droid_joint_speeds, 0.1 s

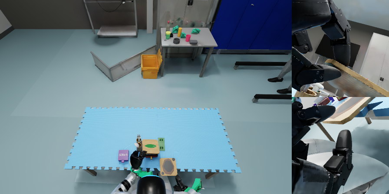R joints 25 -25 -7 15 98 54 -27, 163 -183 15, 87 49 1, 1 1 -100, 29, tips -3 64 134, -3 100 132, -43 38 56. L joints -11 24 -45 11 47 10 72, 302 39 152, 86 -42 -30, -26 14 -96, 6, tips 12 -82 128, 11 -90 129, -38 -38 67. Camera -45 6 1182, 64 2 -77, -1 -100 -3

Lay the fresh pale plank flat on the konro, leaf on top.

[0.00, 0.00, 0.00, 0.00, 0.00, 0.00, 0.00, 0.67, 0.000, 0.000, 0.000, 0.000, 0.000, 0.000, 0.000, 0.000, 0.000, -0.12, -0.16, -0.04, 0.59, -0.02, -0.24, 0.30, 1.00, 0.000, 0.000, 0.000, 0.000, 0.000, 0.000, 0.000, 0.000, 0.000]
